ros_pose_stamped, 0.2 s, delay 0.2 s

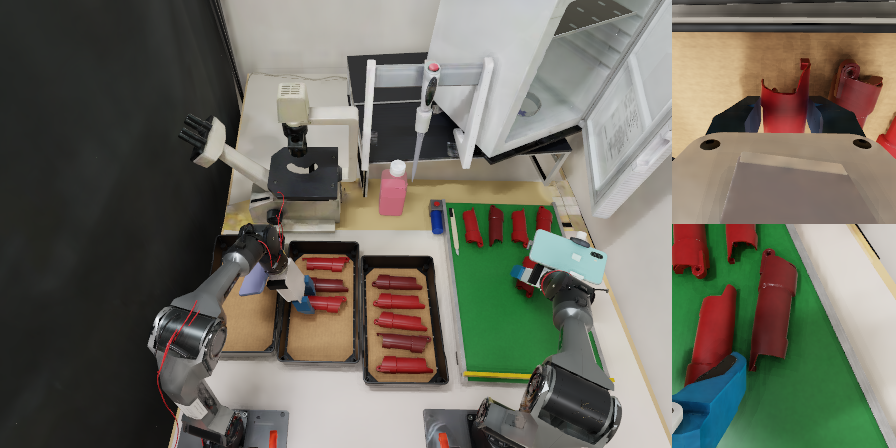R 339 -437 73, 54 -24 -80, -43 -90 -2, 48. L 293 113 40, -1 -23 -97, 100 -2 -1, 34. Camera -117 25 1007, 56 2 -83, 1 -100 -2
right_pose: {position: {x: 0.3390, y: -0.4374, z: 0.0730}, orientation: {x: 0.926, y: -0.210, z: 0.307, w: 0.060}}
right_gripper: {position: 0.0476}
left_pose: {position: {x: 0.2926, y: 0.1129, z: 0.0399}, orientation: {x: 0.709, y: 0.696, z: -0.085, w: 0.076}}
left_gripper: {position: 0.0336}

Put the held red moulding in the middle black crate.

right_pose: {position: {x: 0.3381, y: -0.4367, z: 0.0592}, orientation: {x: 0.929, y: -0.203, z: 0.304, w: 0.062}}
right_gripper: {position: 0.0490}
left_pose: {position: {x: 0.2997, y: 0.1077, z: 0.0256}, orientation: {x: 0.708, y: 0.695, z: -0.084, w: 0.090}}
left_gripper: {position: 0.0267}
